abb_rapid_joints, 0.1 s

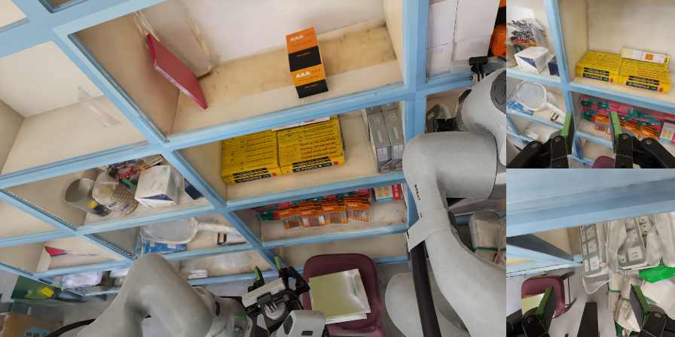R joints -4 -64 -8 -161 -3 125 -5, 346 -361 284, 48 1 -88, -3 -100 -3, 87. L joints -39 -67 -75 -151 7 92 -104, 72 68 225, 86 41 -29, 44 -90 2, 45. Camera -158 -197 1006, 51 34 -79, 10 -94 -33
T_ROB_R: MoveAbsJ [-3.7,-63.6,-7.8,-160.9,-2.7,125.3,-5.0], vmax, fine, tool0;
T_ROB_R: g_MoveTo 87.4;
T_ROB_L: MoveAbsJ [-38.6,-67.2,-75.1,-151.3,6.5,91.8,-103.6], vmax, fine, tool0;
T_ROB_L: g_MoveTo 45.2;

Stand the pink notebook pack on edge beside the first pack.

T_ROB_R: g_MoveTo 87.5;
T_ROB_L: MoveAbsJ [-28.6,-61.7,-85.0,-148.5,-2.4,98.0,-109.1], vmax, fine, tool0;
T_ROB_L: g_MoveTo 56.8;
